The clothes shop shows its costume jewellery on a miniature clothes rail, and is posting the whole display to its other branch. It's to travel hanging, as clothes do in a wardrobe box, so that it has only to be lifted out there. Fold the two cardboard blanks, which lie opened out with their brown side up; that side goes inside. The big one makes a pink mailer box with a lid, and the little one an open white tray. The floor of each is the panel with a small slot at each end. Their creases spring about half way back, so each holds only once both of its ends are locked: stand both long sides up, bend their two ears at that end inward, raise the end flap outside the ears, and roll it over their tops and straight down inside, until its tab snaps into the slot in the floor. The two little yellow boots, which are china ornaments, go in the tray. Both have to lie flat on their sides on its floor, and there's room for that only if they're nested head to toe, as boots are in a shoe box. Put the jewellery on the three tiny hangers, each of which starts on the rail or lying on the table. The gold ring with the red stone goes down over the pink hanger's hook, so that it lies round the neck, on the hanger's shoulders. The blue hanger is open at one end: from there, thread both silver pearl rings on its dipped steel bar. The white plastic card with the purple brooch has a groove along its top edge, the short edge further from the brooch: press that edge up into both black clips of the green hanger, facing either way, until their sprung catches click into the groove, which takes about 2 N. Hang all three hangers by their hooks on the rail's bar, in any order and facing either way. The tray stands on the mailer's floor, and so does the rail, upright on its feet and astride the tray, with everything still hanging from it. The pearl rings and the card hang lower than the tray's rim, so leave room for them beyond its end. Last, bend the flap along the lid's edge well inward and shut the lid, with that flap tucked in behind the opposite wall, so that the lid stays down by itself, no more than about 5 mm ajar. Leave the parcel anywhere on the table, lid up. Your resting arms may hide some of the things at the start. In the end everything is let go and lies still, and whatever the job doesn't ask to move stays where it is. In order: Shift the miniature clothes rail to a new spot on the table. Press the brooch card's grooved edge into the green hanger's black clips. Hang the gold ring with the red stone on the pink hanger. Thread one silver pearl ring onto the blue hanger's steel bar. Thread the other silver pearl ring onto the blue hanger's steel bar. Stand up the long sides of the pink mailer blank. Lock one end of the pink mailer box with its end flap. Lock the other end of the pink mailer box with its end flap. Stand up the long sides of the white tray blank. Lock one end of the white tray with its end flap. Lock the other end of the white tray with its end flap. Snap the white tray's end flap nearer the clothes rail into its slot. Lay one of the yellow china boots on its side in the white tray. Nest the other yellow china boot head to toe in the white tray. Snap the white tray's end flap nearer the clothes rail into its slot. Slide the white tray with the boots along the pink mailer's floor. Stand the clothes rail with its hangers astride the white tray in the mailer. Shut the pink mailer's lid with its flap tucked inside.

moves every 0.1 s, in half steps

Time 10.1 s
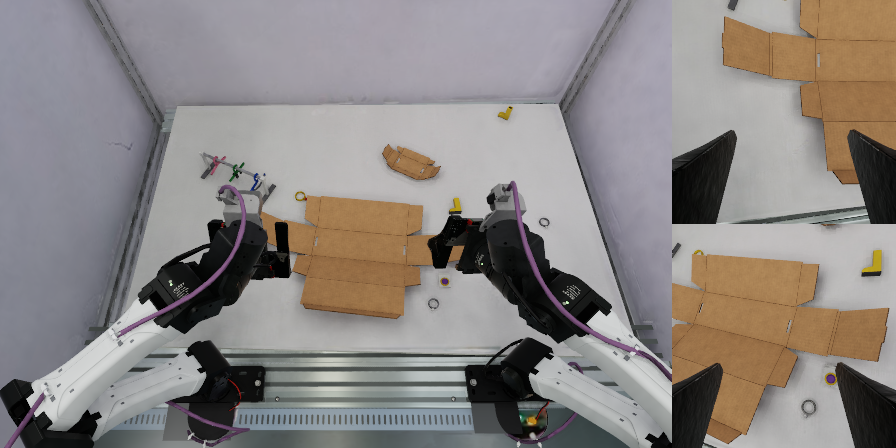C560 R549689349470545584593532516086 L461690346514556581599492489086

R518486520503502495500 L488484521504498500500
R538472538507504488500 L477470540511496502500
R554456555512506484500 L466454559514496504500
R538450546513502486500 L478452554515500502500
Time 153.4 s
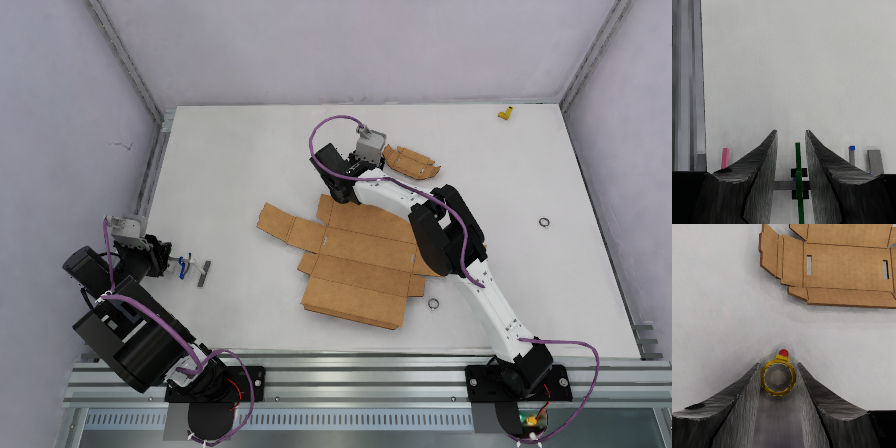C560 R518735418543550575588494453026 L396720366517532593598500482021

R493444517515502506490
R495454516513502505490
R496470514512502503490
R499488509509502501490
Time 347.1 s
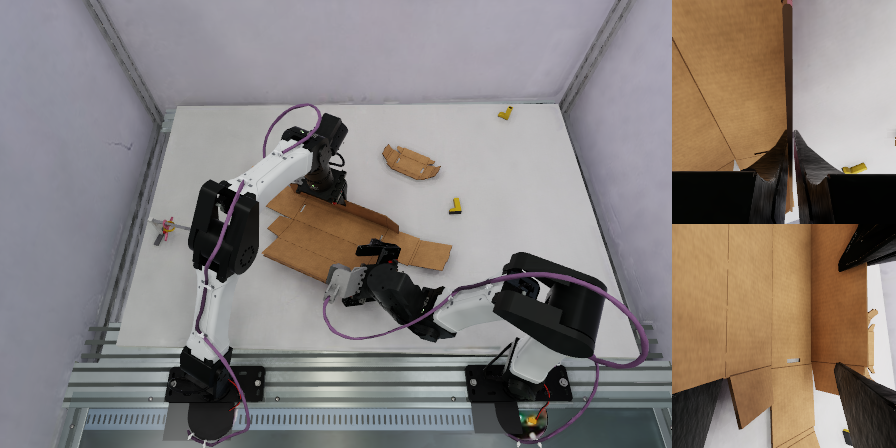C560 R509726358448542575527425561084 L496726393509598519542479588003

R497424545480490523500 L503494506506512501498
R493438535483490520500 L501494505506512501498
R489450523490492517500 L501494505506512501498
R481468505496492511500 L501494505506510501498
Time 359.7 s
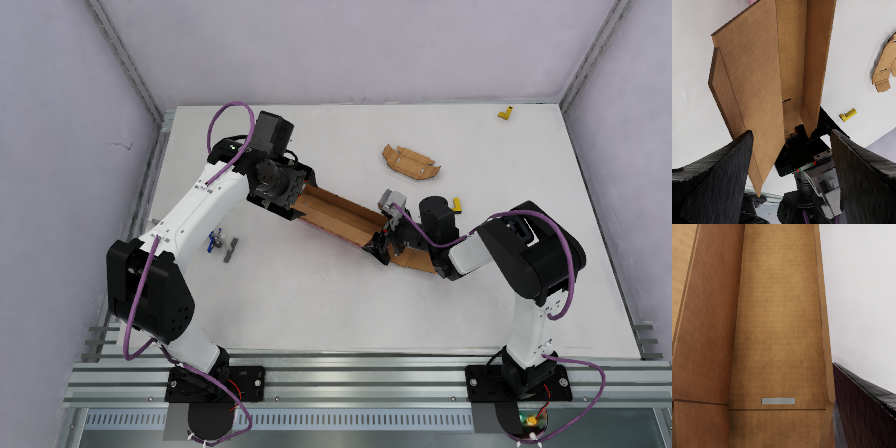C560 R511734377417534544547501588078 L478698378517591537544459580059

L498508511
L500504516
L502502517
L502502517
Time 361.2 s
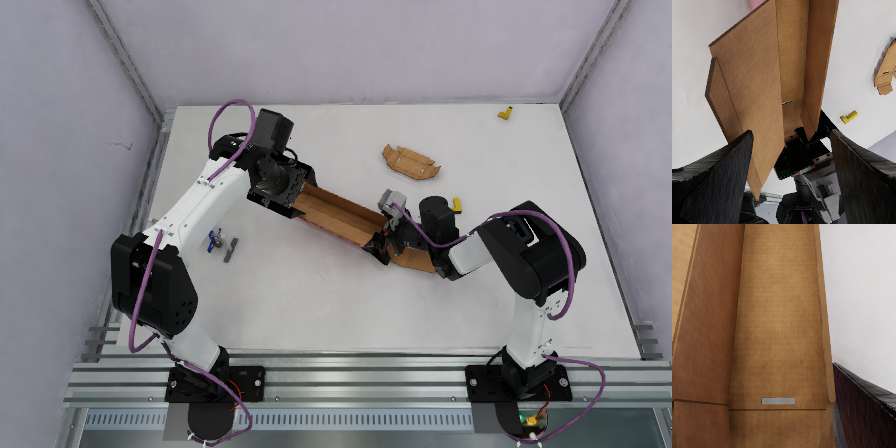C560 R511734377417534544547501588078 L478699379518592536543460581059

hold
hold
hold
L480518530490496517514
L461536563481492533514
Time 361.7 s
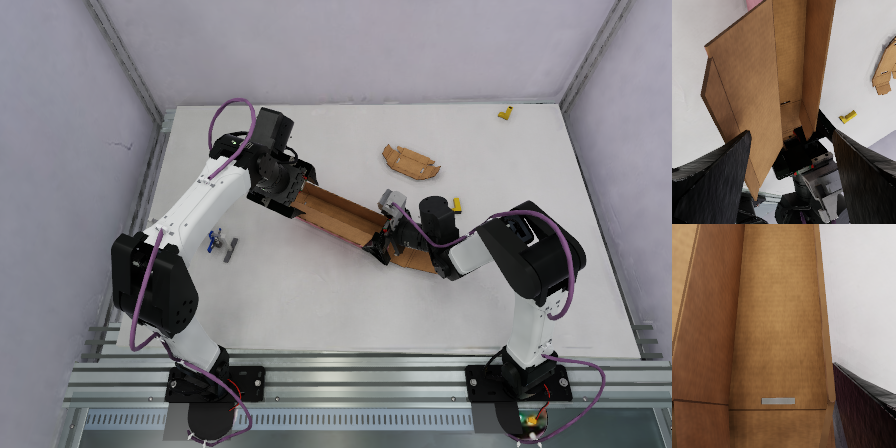C560 R511734377417534544547501588077 L478698382517592536543460581067

L442554591471490550519
L422576589464490562510
L408582571455492569510
L399574557454494571505
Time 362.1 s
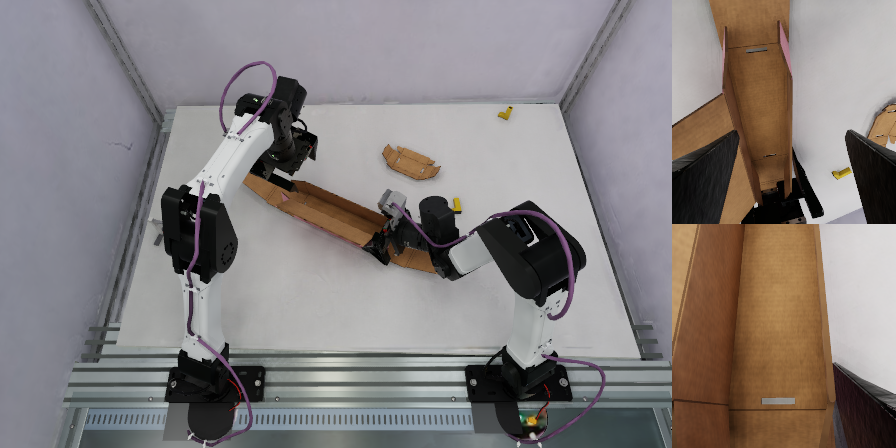C560 R511734377417534544547501588077 L473707403495596527546478586083

L416550521461498556500
L430536477467500541500
L447518444469500528500
L463496448479502520500
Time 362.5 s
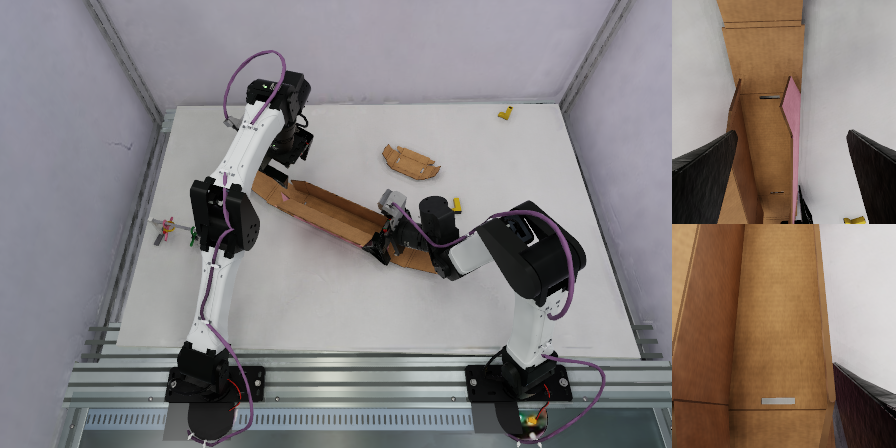C560 R511734377417534544547501588077 L466713407480597516547495588084

L472494465486500515500
L477496475490500513500
L483500478492500509500
L489500487496500507500
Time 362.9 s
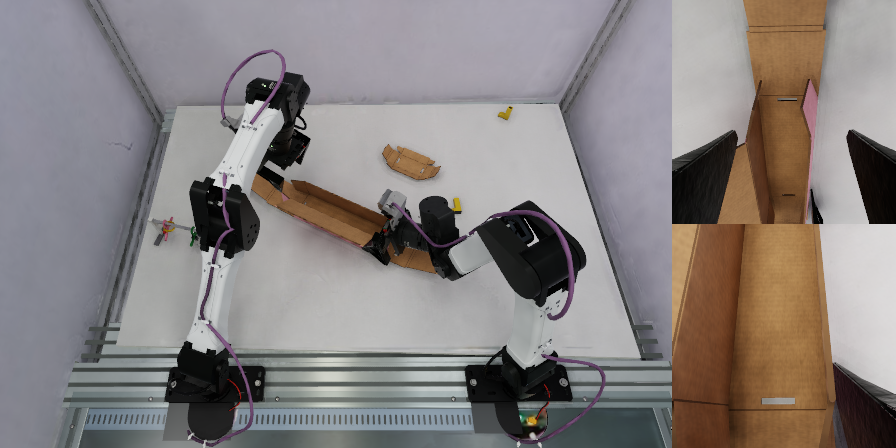C560 R511734377417534544547501588077 L463712404475596513547500588084

L495500493
L499500495
L500500496
L504496498
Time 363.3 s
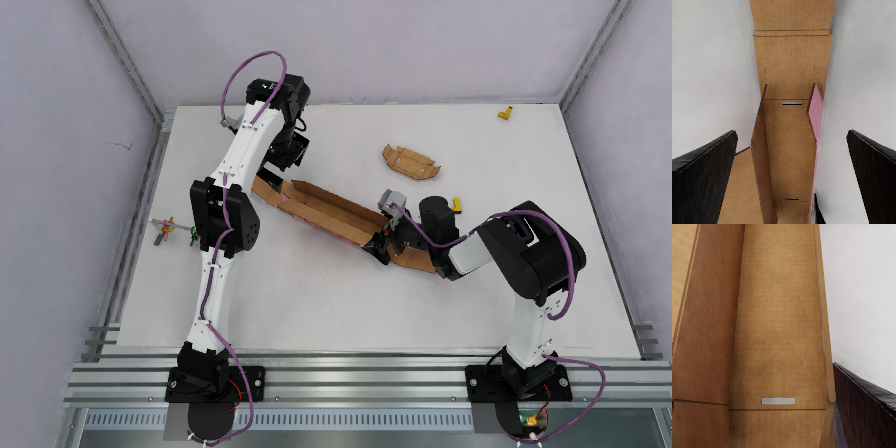C560 R511734377417534544547501588077 L463713404473596512547502588084

L503496499
L504494500
L503492502
L505492503
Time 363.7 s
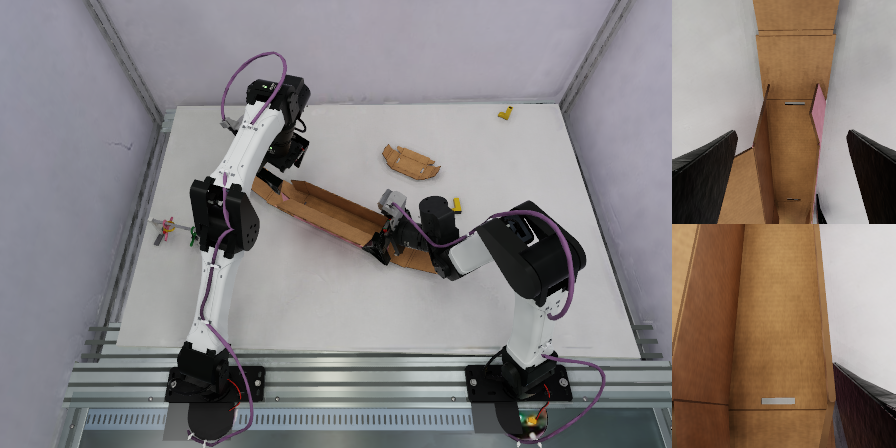C560 R511734377417534544547501588077 L462713403473596511547503588084

L502492504
L502494504
L502498504
L502502504
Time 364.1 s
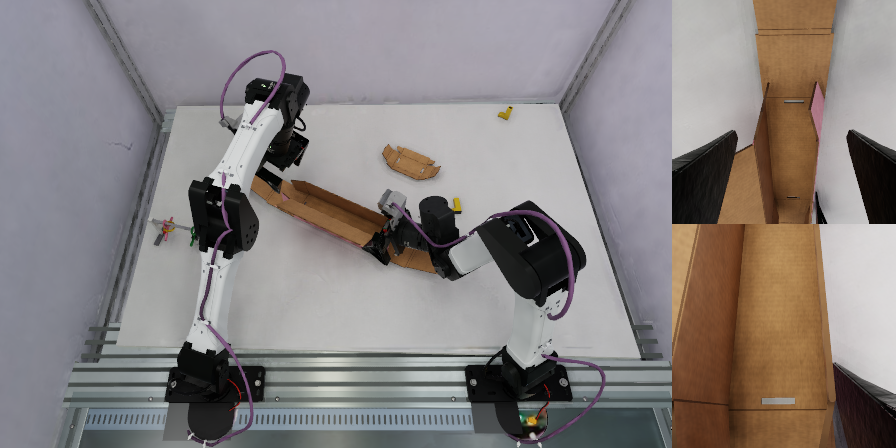C560 R511734377417534544547501588077 L462712403474596512547502588084

L503502502
L502508504
L502514504
L502514501
L503518502
L504516505501502498500
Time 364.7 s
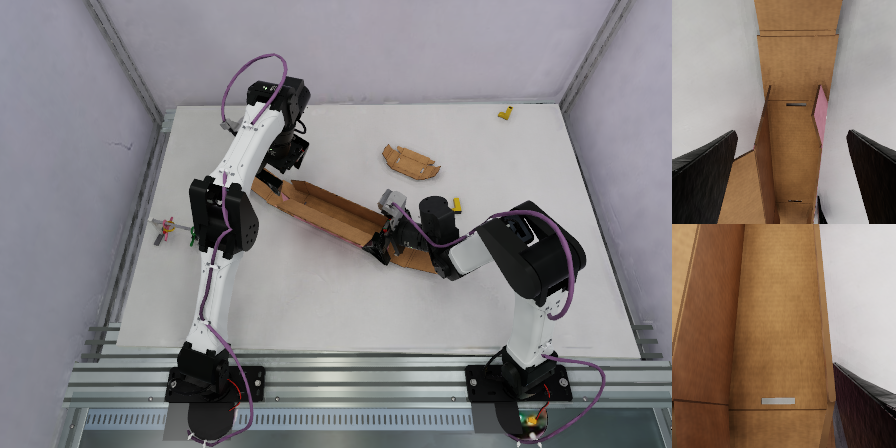C560 R511734377417534544547501588077 L462715403473596511547503588084

L503510506
L503506506
L504502505
L503500502
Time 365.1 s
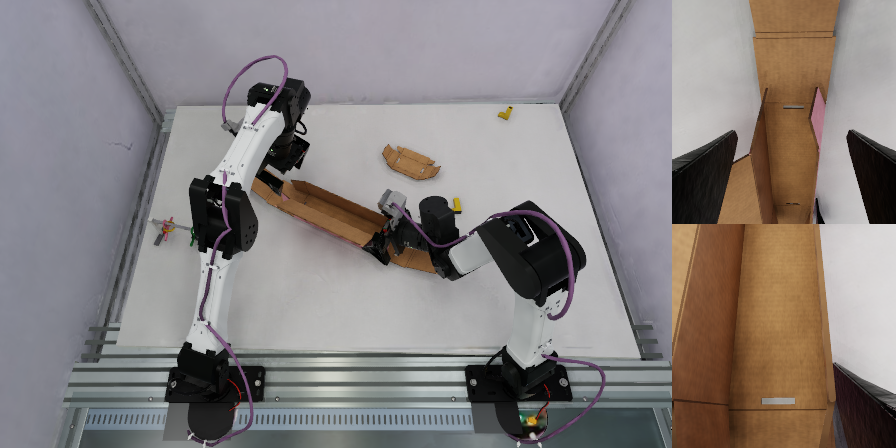C560 R511734377417534544547501588077 L463715404473596511547503588084

hold
hold
hold
hold
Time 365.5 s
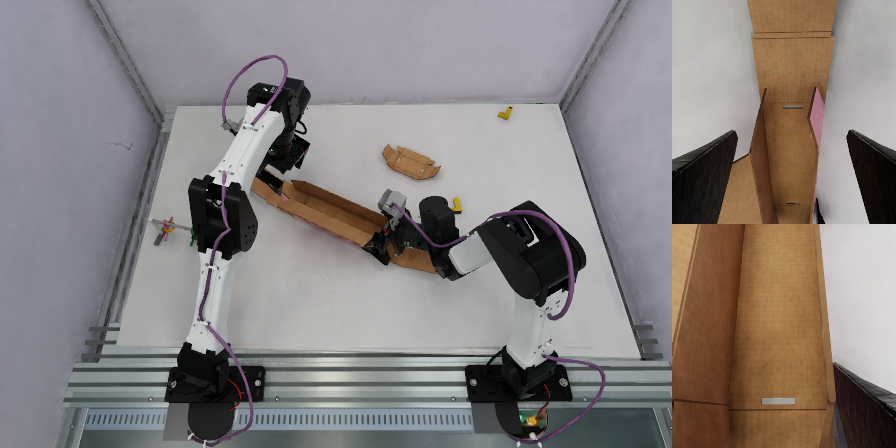C560 R511734377417534544547501588077 L463715404474596512548502588084

hold
L502520501
L502536501
L502550501
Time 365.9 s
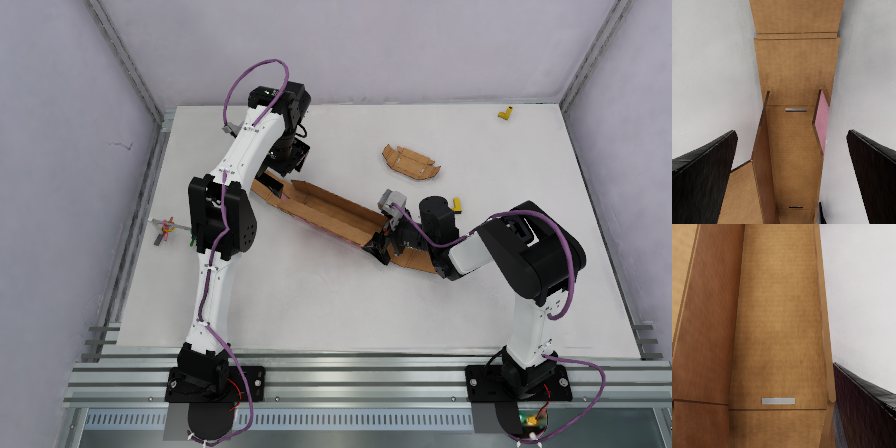C560 R511734377417534544547501588077 L462719403473596510548504588084

L503554506
L506552513
L507550516506500497500
L507532516506500497500
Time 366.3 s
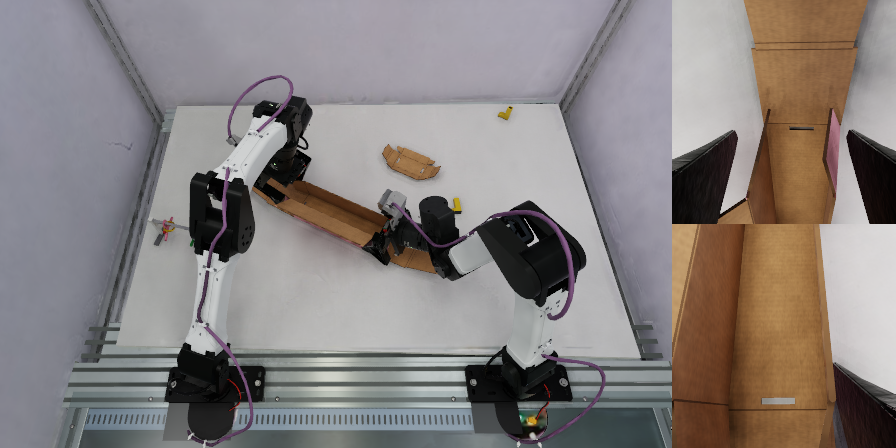C560 R511734377417534544547501588077 L462726402473596509548505588084

L505516515506500497500
L506502513506498497492
L506500506504498498492
L506498501503498499485
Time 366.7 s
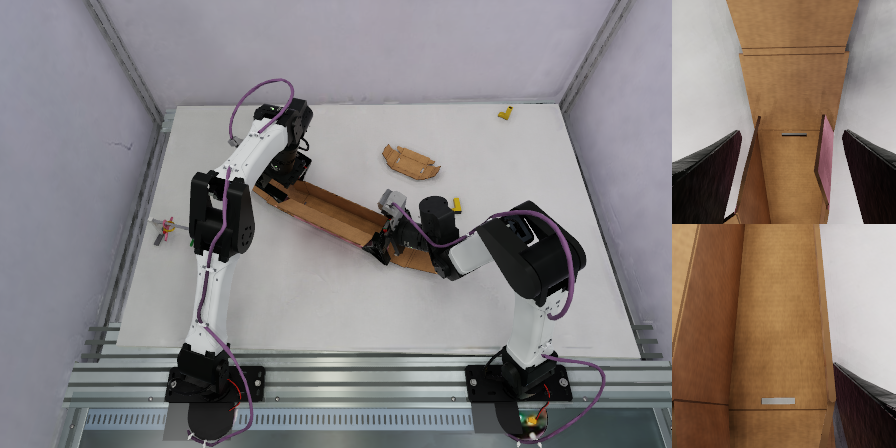C560 R511734377417534544547501588077 L463729403474596511548503588076

L505500499501498498491
L505498499501498498485
L505498499500498500491
L506498497500498500483
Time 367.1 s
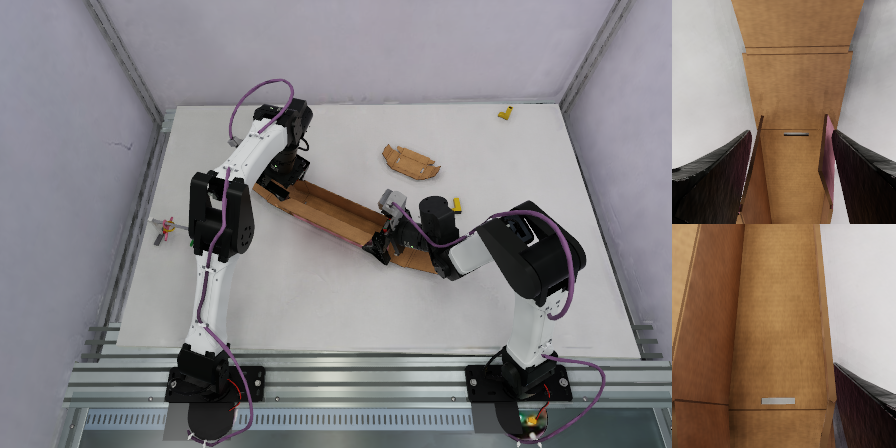C560 R512734377417534544547501588077 L463729403474596512548503588060

L509500496500498500489
L512500495500498500481
L515500495500498500488
L515500495500498500484
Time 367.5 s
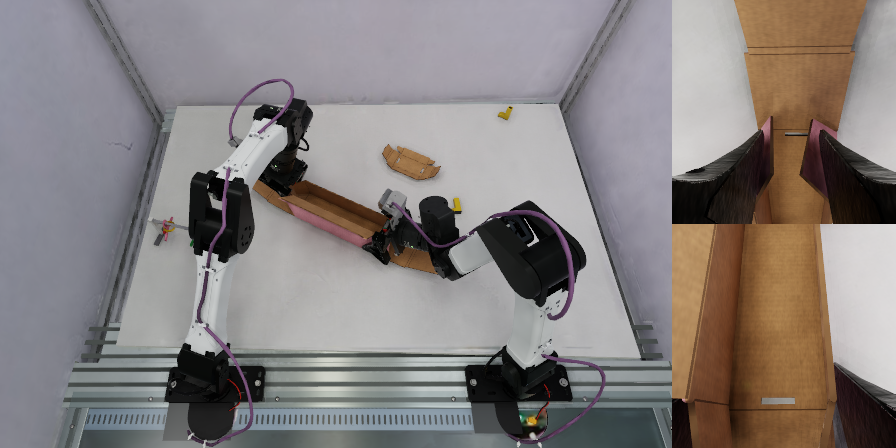C560 R512734377417534544548501588077 L463729403474596512548503588042

L515500495501498498491
L513500494500498500486
L514500492500498500491
L514498492500498500493
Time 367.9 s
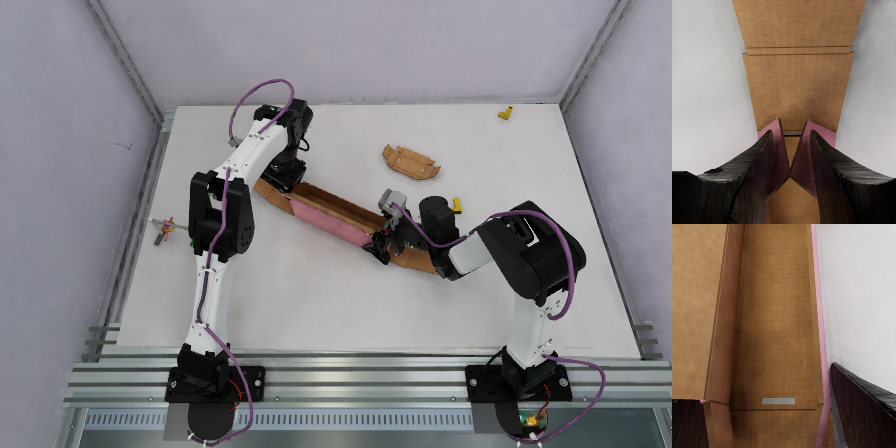C560 R512734377417534544548501588077 L463729403474596512548502588028

L513498494
L509498496
L505496499
L502494501
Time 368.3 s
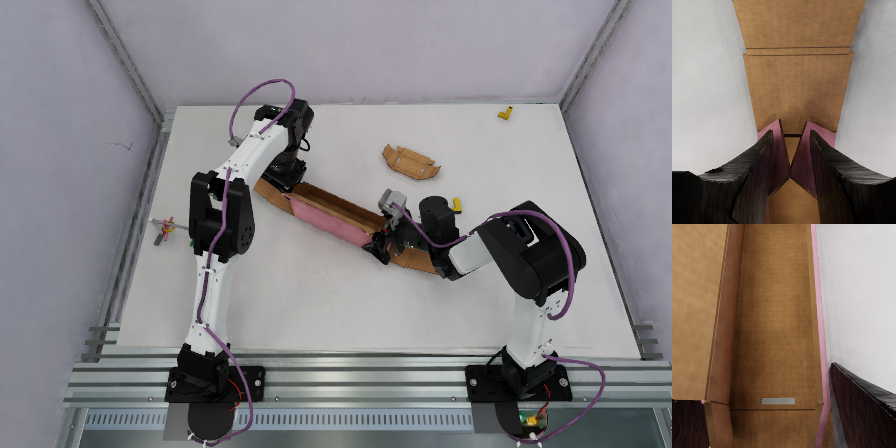C560 R512734377417534544548501588077 L463728403473595513548502588027

L500492504
L496466507
L490440508
L487418511
L481416509
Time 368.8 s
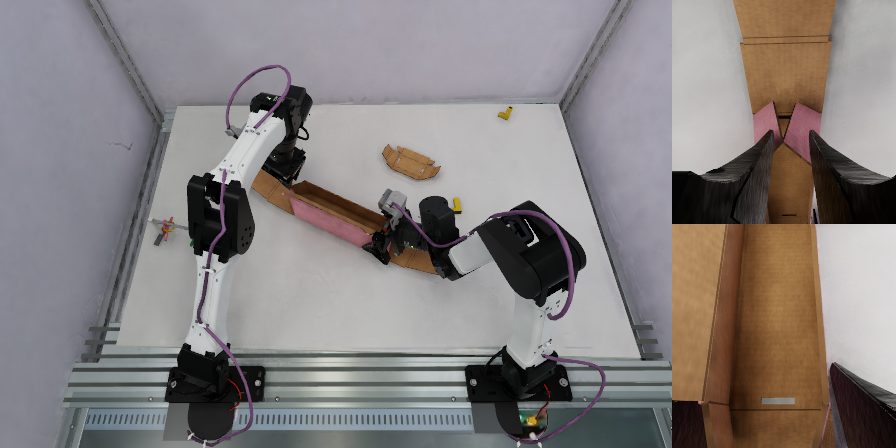C560 R512734377417534544548501588077 L464717406475595517548496588026

L477454500493498500500
L477498489484498504500
L476538481478500506500
L478544487480500507500
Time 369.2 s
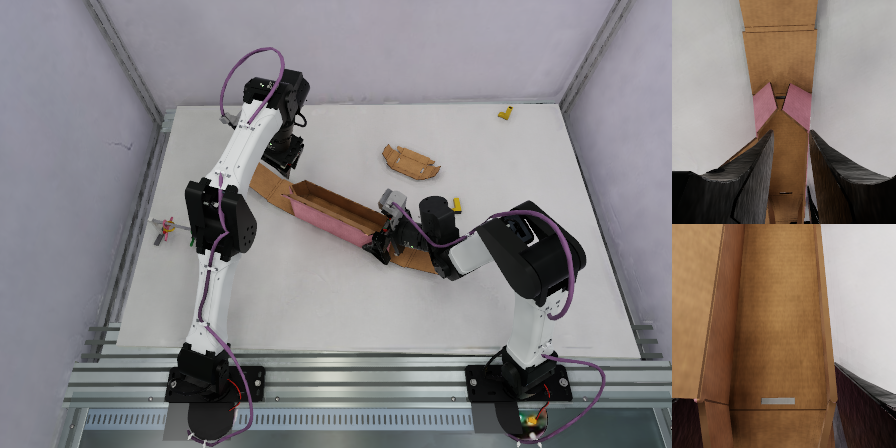C560 R512734377417534544548501588077 L464710405476595518548495588026

L480536495486498504500
L479532500488498505500
L481530501491498504500
L484520504494500503500
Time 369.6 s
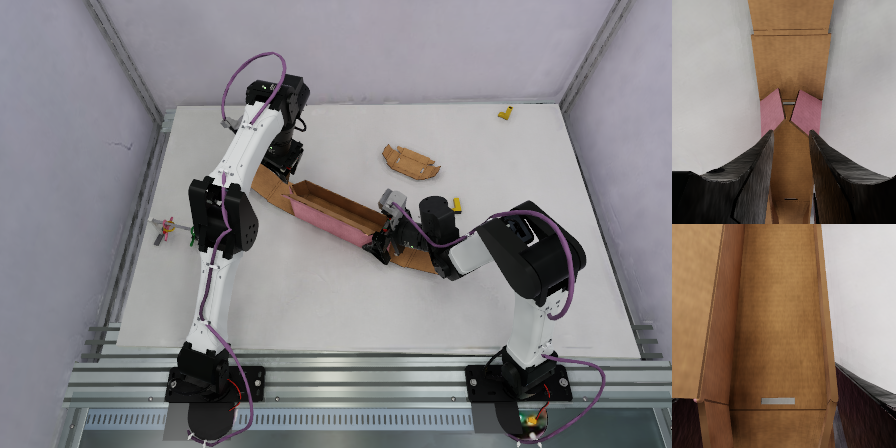C560 R512734377417534544548501588077 L463714405475596513548501588026

L489504503
L496494502
L501492503
L502494504
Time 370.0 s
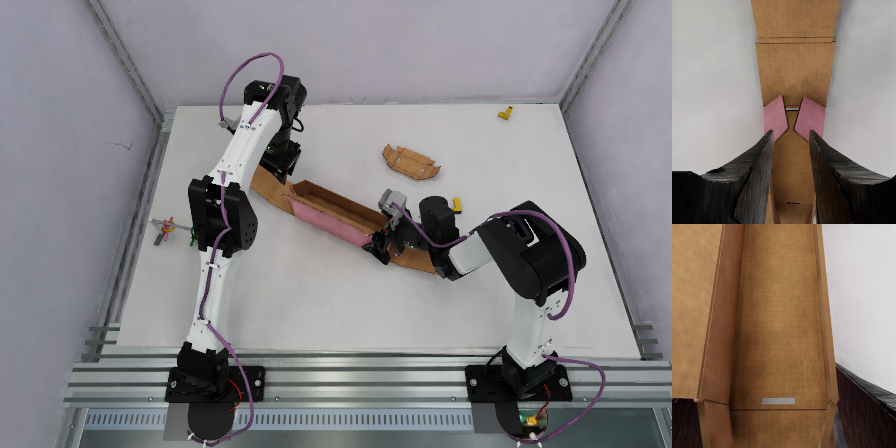C560 R512734377417534544548501588077 L461715405474596512548502588026

L502496501
hold
hold
L485502514502522485500
L469504526501546470500
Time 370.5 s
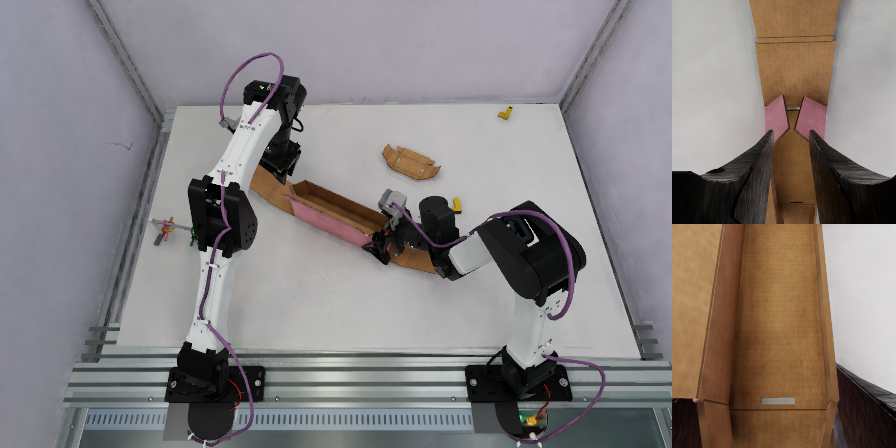C560 R512734377417534544548501588077 L461715405475596511549503587026

L454506536500566456492
L446490552506576446492
L456480555521586445489
L470484552533592447494
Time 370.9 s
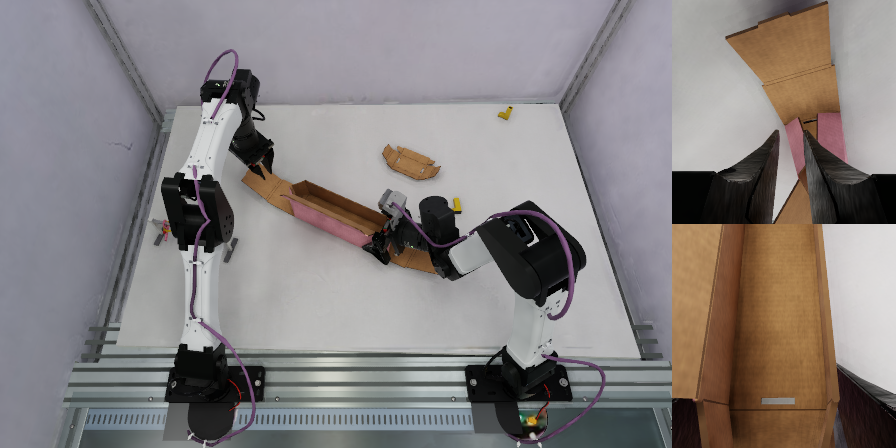C560 R512734377417534544547501588077 L449717410501599513573490568016

L479500548540596452491
L480500546547596451495
L475480555561592455495
L469474556571586458500
